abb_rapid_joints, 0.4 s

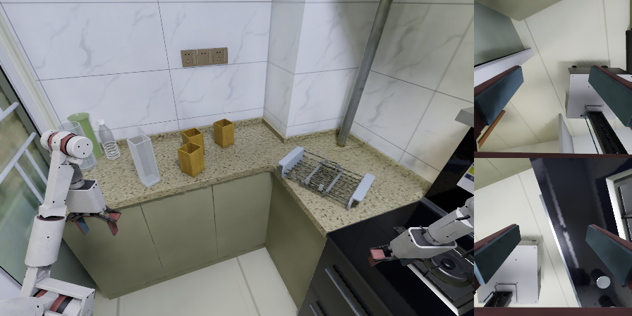R joints 123 -67 -84 -119 29 136 8, 447 -408 139, 26 0 -96, 1 -100 0, 78. L joints -121 -87 102 -114 -13 144 -20, 523 405 159, -1 2 -100, 0 -100 -2, 78. Torso joints 601. Base. Head 0 36. Camera 107 1 730, 81 0 -58, 0 -100 0
T_ROB_R: MoveAbsJ [123.1,-67.1,-83.8,-118.7,29.1,136.3,8.0], vmax, fine, tool0;
T_ROB_R: g_MoveTo 78.2;
T_ROB_L: MoveAbsJ [-120.9,-87.4,102.4,-113.5,-12.8,143.7,-19.7], vmax, fine, tool0;
T_ROB_L: g_MoveTo 77.9;
Set_torso [601.0];
Set_base [0.0,0.0,0.0];
Set_head [0.0,35.5];

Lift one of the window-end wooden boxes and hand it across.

T_ROB_R: MoveAbsJ [131.1,-75.3,-94.2,-112.7,34.7,131.5,7.7], vmax, fine, tool0;
Set_base [0.0,0.0,-0.2];
